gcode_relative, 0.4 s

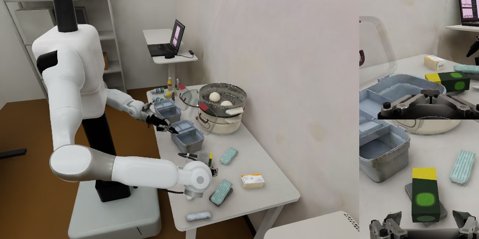R 496 -374 106, 32 64 -70, 90 -44 0, 80. L 421 -126 122, 74 -63 -21, -65 -76 0, 0. Camera 268 -931 822, 16 79 -59, 98 -20 0

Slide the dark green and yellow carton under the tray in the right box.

T1 G91 G1 X8.9 Y16.3 Z-19.9 A0.0 B0.0 C0.0 S79.8
T2 G91 G1 X1.6 Y0.7 Z-15.6 A0.0 B0.0 C0.0 S0.3
